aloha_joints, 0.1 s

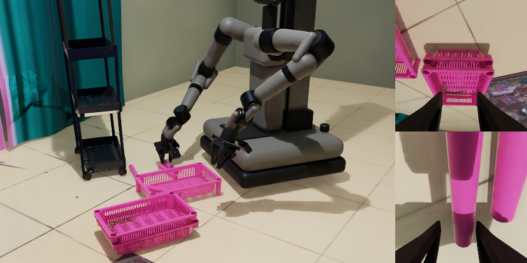R joints -19 38 -58 -92 -49 40 -63, 376 -202 19, 1 -18 -98, 99 10 -1, 37. L joints -18 101 -49 -135 -82 -13 -31, 343 312 214, 44 6 -89, -13 99 0, 37. Camera 938 1688 881, -33 -88 -34, -93 36 0
[-0.321, 1.756, -0.850, -2.351, -1.432, -0.231, -0.548, 0.41, -0.324, 0.665, -1.005, -1.604, -0.859, 0.696, -1.100, 0.42]

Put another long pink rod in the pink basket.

[-0.321, 1.756, -0.850, -2.351, -1.432, -0.231, -0.548, 0.42, -0.320, 0.667, -0.998, -1.605, -0.854, 0.687, -1.095, 0.00]
